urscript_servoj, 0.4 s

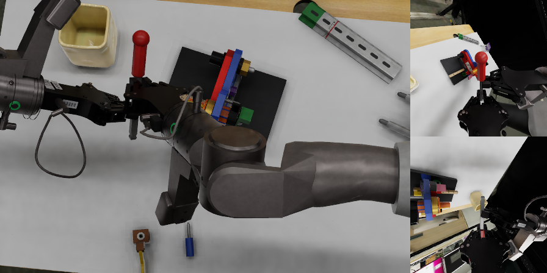R joints 72 25 -101 -112 -58 6 53, 390 110 232, 53 51 -68, -28 86 43, 10. L joints -26 63 46 -103 -80 50 -29, 359 121 202, 6 -83 -56, -53 -50 68, 8. Camera 149 -7 1087, 20 2 -98, 10 -99 0
servoj([1.2617, 0.4314, -1.7556, -1.9535, -1.0165, 0.1029, 0.9178]) # right
rq_move(220) # right
servoj([-0.4610, 1.0932, 0.7990, -1.7906, -1.4017, 0.8694, -0.5083]) # left
rq_move(226) # left

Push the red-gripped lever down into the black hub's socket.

rq_move(165) # right
rq_move(255) # left
